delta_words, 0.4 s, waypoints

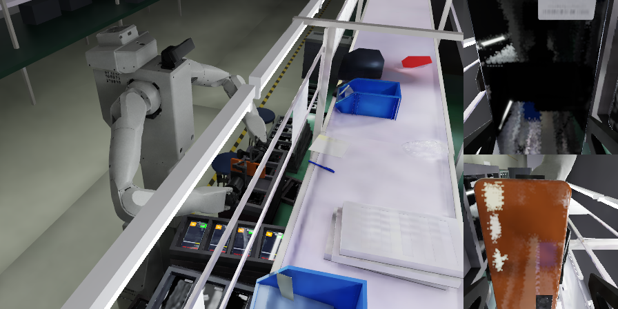R 58 1120 1510, 35 -1 94, -2 -100 0, 88. L 94 1134 1546, -35 2 -93, -1 100 3, 78. Camera 1603, 0 56 83, 100 0 0

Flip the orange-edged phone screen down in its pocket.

R left 2 down 4 away 4 tipleft 1 open 1 L right 3 up 6 tipnear 1 ccw 1 close 14
